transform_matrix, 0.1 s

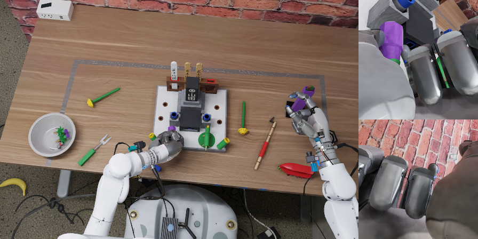R 504 -296 317, 36 90 24, -90 28 33, 40, tips -27 -139 241, -24 -187 241, -2 -142 143, 18 -144 136, 36 -150 126. L 459 65 84, 93 3 -36, 1 -100 -4, 26, tips -45 146 231, -45 180 232, -14 143 136, 7 145 130, 26 151 122. Camera -9 -10 1352, 38 4 -92, 10 -100 0
right matrix: -0.232 -0.902 0.365 0.504 0.341 0.276 0.899 -0.296 -0.911 0.333 0.244 0.317; gripper: 0.040; thumb: -0.027 -0.139 0.241; index: -0.024 -0.187 0.241; middle: -0.002 -0.142 0.143; ring: 0.018 -0.144 0.136; little: 0.036 -0.150 0.126
left matrix: 0.358 0.010 0.934 0.459 -0.038 -0.999 0.025 0.065 0.933 -0.045 -0.357 0.084; gripper: 0.026; thumb: -0.045 0.146 0.231; index: -0.045 0.180 0.232; middle: -0.014 0.143 0.136; ring: 0.007 0.145 0.130; little: 0.026 0.151 0.122

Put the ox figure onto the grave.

right matrix: -0.232 -0.902 0.364 0.504 0.342 0.275 0.899 -0.296 -0.911 0.333 0.244 0.317; gripper: 0.042
left matrix: 0.357 0.012 0.934 0.459 -0.035 -0.999 0.026 0.065 0.933 -0.042 -0.357 0.081; gripper: 0.018; little: 0.026 0.152 0.122
